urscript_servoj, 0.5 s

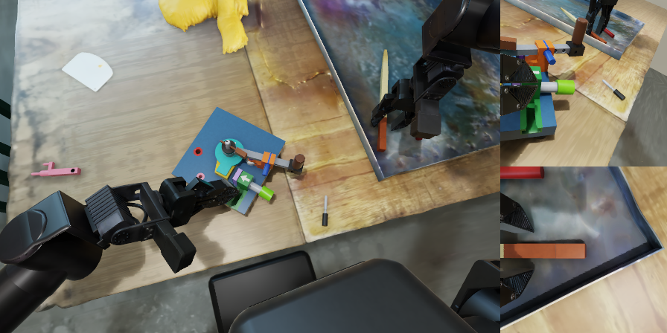R joints 47 -155 9 -82 1 -43 7, 420 -413 23, 0 1 -100, 43 90 1, 45. L joints -35 73 -50 -134 -4 -11 -41, 318 44 114, 13 -78 -61, -50 48 -72, 2. Camera 170 38 709, 31 -8 -95, -25 -97 0
servoj([0.8148, -2.7042, 0.1575, -1.4325, 0.0181, -0.7505, 0.1211]) # right
rq_move(144) # right
servoj([-0.6108, 1.2807, -0.8716, -2.3315, -0.0760, -0.1902, -0.7115]) # left
rq_move(250) # left

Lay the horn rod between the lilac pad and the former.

servoj([0.8194, -2.7037, 0.1560, -1.4377, 0.0180, -0.7419, 0.1200]) # right
rq_move(155) # right
